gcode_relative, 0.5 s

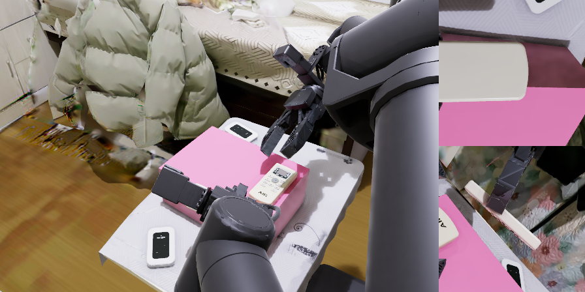R 233 -23 184, 8 89 -45, 75 -35 -56, 69. L 245 135 141, 38 -55 -74, 1 -80 60, 51. Camera -14 564 721, 42 -65 -64, -84 -55 0

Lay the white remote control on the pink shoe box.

T1 G91 G1 X15.2 Y-23.6 Z24.4 A18.9 B24.0 C-17.2 S79.7
T2 G91 G1 X28.7 Y-93.9 Z68.4 A-36.2 B-1.1 C-2.4 S28.6
